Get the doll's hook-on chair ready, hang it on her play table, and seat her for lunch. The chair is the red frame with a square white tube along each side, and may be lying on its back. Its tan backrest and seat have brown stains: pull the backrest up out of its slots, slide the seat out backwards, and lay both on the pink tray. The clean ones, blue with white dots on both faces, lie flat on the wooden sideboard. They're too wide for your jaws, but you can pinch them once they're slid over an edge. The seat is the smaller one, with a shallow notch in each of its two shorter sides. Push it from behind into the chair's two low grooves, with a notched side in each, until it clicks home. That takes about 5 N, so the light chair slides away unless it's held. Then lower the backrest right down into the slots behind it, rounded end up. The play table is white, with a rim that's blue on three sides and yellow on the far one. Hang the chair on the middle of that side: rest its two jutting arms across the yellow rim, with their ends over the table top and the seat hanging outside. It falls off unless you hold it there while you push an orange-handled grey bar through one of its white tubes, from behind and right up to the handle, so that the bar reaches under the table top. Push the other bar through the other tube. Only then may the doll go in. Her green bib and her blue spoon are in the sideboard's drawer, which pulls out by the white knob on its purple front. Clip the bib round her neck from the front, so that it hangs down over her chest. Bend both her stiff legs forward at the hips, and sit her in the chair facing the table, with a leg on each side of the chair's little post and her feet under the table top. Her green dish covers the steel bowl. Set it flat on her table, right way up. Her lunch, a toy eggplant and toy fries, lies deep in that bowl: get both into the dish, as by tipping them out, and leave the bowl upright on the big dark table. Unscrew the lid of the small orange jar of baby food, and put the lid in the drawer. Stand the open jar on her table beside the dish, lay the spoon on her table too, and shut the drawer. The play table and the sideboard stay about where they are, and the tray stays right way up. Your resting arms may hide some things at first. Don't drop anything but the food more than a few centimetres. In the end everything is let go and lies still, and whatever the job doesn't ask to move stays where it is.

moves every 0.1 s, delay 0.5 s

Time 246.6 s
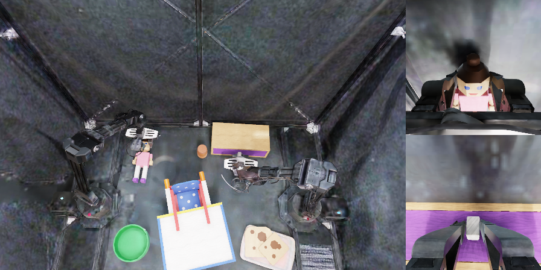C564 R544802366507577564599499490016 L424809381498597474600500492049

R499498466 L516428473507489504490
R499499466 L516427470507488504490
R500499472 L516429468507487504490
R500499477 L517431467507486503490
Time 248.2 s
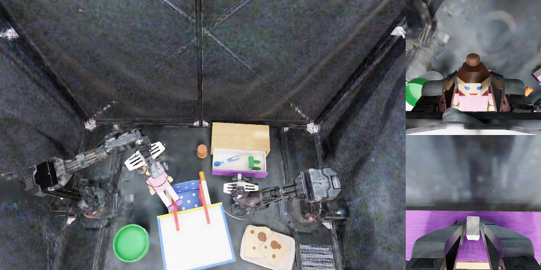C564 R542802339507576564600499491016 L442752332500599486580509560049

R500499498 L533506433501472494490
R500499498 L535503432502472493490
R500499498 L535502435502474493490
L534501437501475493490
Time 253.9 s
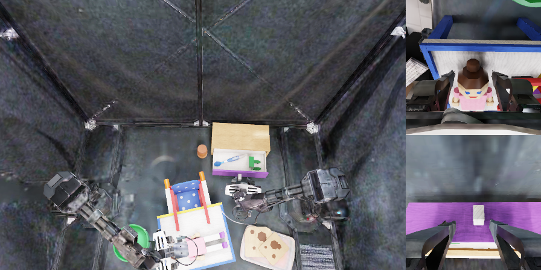C564 R544794333509577563599500485047 L470771255543590512477498597064

R503471539493539510500 L494491502505501485500
R501476539493540509500 L495493502504500489500
R501483537493540507500 L496494502503500491500
R500496530491541504500 L497496503502500495500
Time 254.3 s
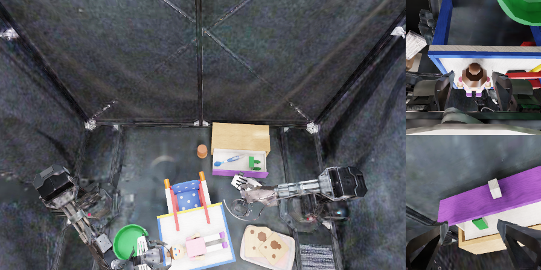C564 R552784332516583553589510456063 L465768253569571516478500598064

R500504525490542502500 L499497504502500497500
R500512518490537500500 L500498503
R499515514491531499500 L500498503
R499517509493521500500 L500499503
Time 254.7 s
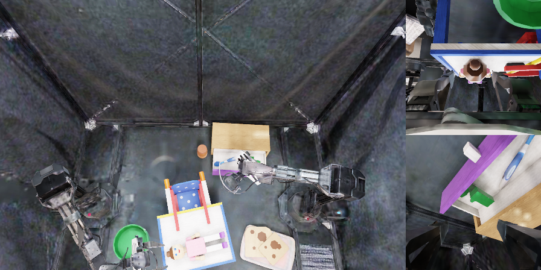C564 R555773344529590533553513416063 L463765252582554517480500598064

R498518507496514500500 L500498503
R498520506498507501500 L500498503
R498521506500504502500 L500498503
R500521504 L500499503
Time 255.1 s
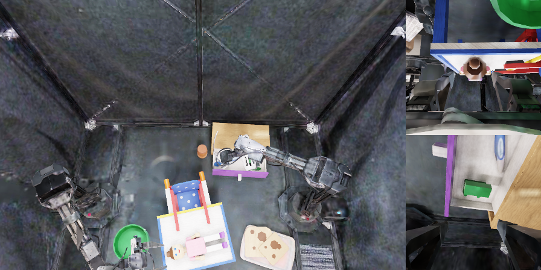C564 R556775351538592506508503400063 L462764252584552517480499598064

R501522503 L500498503
R501519503 L500499503
R502516503 L500498503
R501511503 L500498503
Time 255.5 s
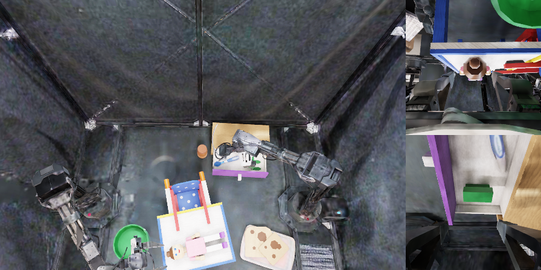C564 R556779352539592496494498400063 L463764252584552517480499598064

R501507504 L500498503
R500504504 L500499503
R501504503 L499499503
R501503503 L500498503
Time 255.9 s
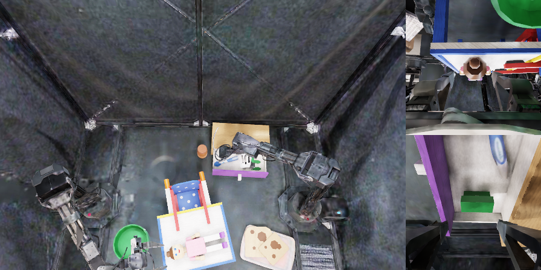C564 R556786352538592496493499400063 L463764252584552517480499598064

R501503503 L500498502
R500503503 L500498502
R500504504 L500498502
R501503503 L500498502
R500503503 L500498502
R500503503 L500499502
R500503503 L500498502
R500503503 L500498502
R500503503 L500498502
R500503503 L500498502
R500502502 L500498502
L500498502
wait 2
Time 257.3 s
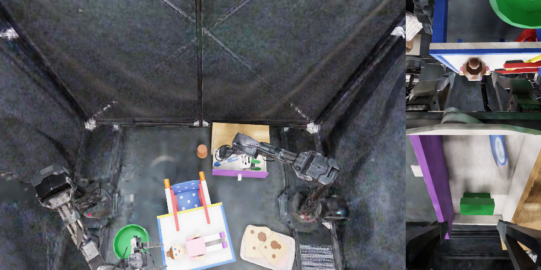C564 R556787352538592496493499400063 L462764252584551518480498598064

hold
R500503500
R500506500
R501506500
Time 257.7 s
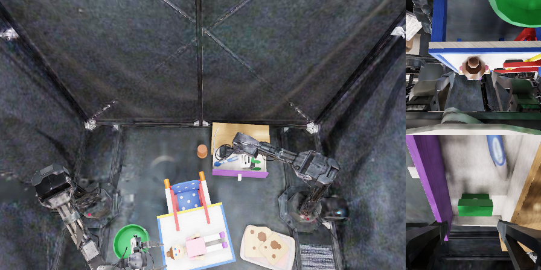C564 R556788353538592496492499400063 L462764253584551518480498598064

R502507499
R502508499
R502506499
R502507500
R501508500
R502507499
R502507499
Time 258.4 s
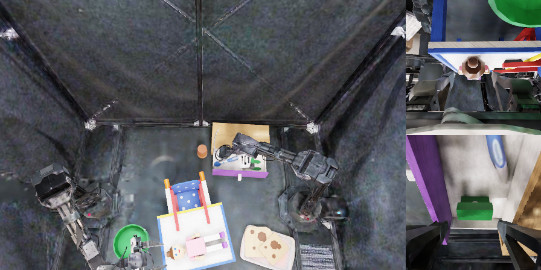C564 R556790353538593496492499400063 L462764253584551518480498598064

R502507500
R501506500
R502507500
R502508499
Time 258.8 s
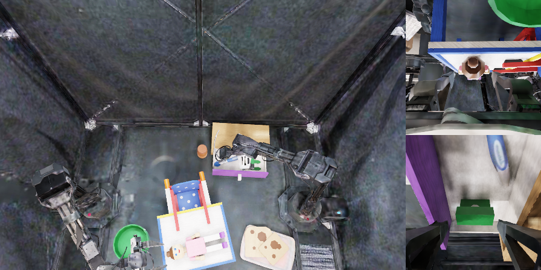C564 R556792353538593496492499400063 L462764253584551518480498598064

R502507499
R502504500
R502503500
R502502501
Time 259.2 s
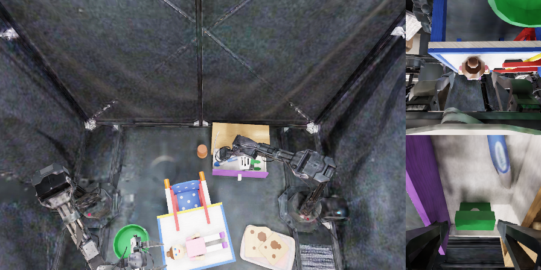C564 R556794353537593496491499400063 L462764253584551518480498598064

R502502501
R502502500
R502502501
R502502501
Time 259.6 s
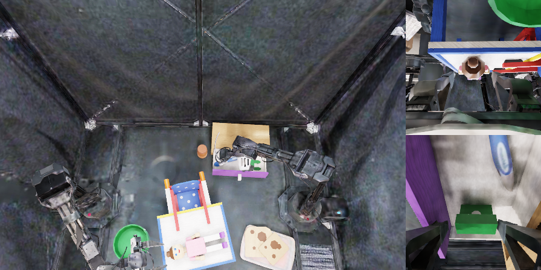C564 R557796352537593495491499400063 L462764253584551518480498598064

R502502501
R502502501
R501502500
R502502500500499499460
R502502500500500499460
R502502500500500499460
R501502500499500499460
R502502500499500499460
R502502500
R502502500
R501502500
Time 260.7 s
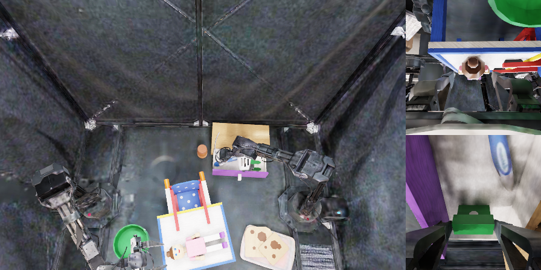C564 R557796353537593496491499400052 L462764253584551518480498598064

R502502500
R502502500
R502502500
R502502500
R501502500
R502502500
R501502500
R501491500
R502479500
R500470501
R498463502
R496449500502499503490
R496437499502499503490
R484438482507498511490
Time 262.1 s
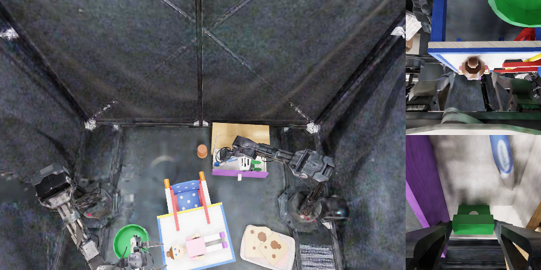C564 R557795352539592494491498400052 L462764253584551518480498598064

R474446466512497518490
R463454450515495524490
R459460444517494527490
R460464442517495527490
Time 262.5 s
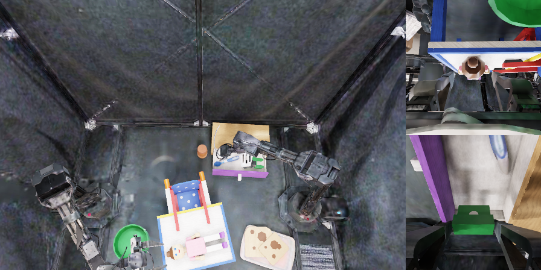C564 R558786352540592494490498401052 L462764253584551518480498598064

R461464442517495528490
R461465443516494527490
R460466443515494527490
R459470442511492527490
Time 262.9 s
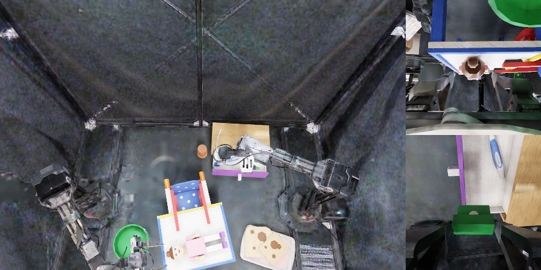C564 R550767344524597506491509401052 L462764253584551518480498598064

R458471441507490529490
R456474439500488530490
R456478437495485530490
R456484436489482529490
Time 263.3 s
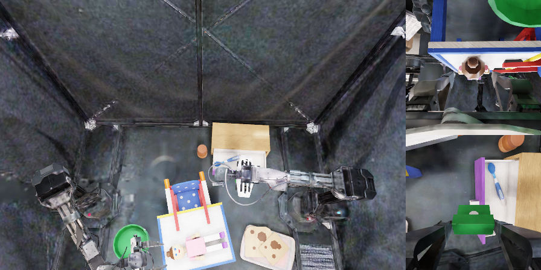C564 R536755324492596528489527404052 L462764253584551518480498598064

R456489434485480529490
R458490435484479528490
R460490436484479527490
R464492442486482523490
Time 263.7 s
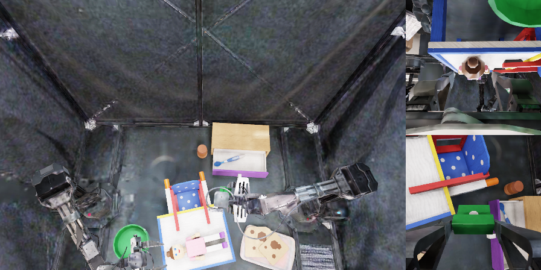C564 R521747303460585534487532406052 L462764253584551518480498598064

R469494448487484520490
R476498457490486516490
R481500464492488514490
R488505476496492509490
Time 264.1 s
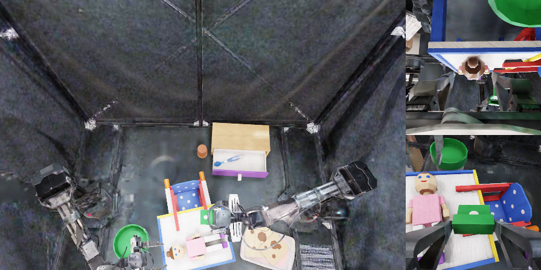C564 R502743280424565507502512401052 L462764253584551518480498598064

R495509484499494505490
R499513490501496503490
R500515492501497502490
R501513494502497502490
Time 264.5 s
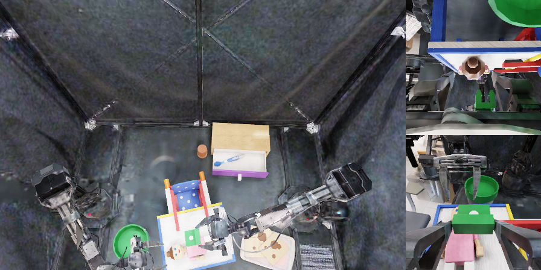C564 R491742265412545485517499401052 L462764253584551518480498598064

R501512494503497501490
R501507495503497501490
R502503494502497501490
R502501496
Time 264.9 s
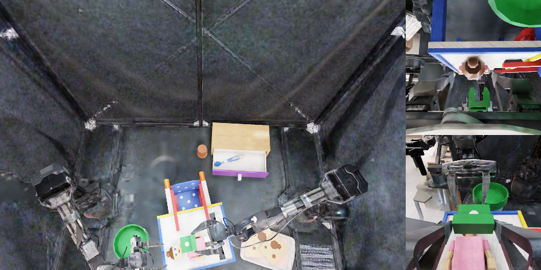C564 R488745261410539480520496402052 L462764253584551518480498598064

R501501496
R501500497
R501500497
R501500496
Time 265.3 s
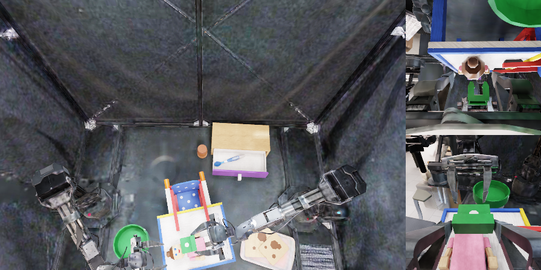C564 R488749261410538480521497402052 L462764253584551518480498598064

R501500496
R501499497
R501499497
R501500497
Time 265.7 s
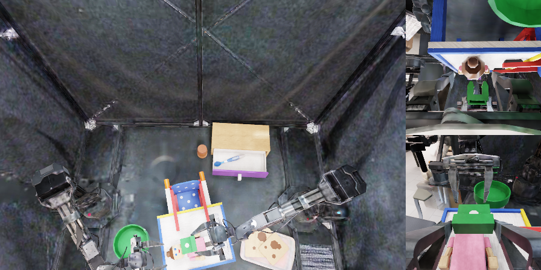C564 R488749261410538479522498402052 L462764253584551518480498598064

R501500496
R500499497
R500499497
R501499496
R501500496
R501499496
R500499497
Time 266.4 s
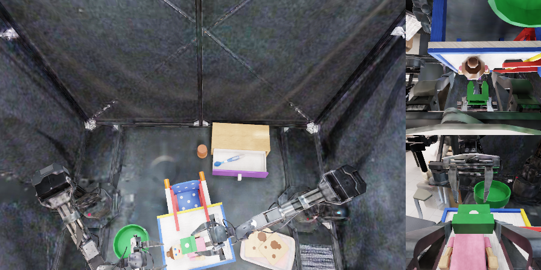C564 R488749261410538479522498402052 L462764253584551518480498598064

R501499496
R501500497
R500499497
R501500496
R501500496
R501500497
R501500496
R502501495
R503504493
R505505492502499500490
R504506493503499500490
R503504495
R502502497
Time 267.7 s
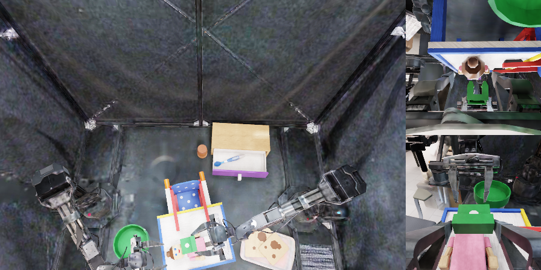C564 R488749261410538479522498402052 L462764253584551518480498598064

R501501498
R501501498
R501501498
R501501498
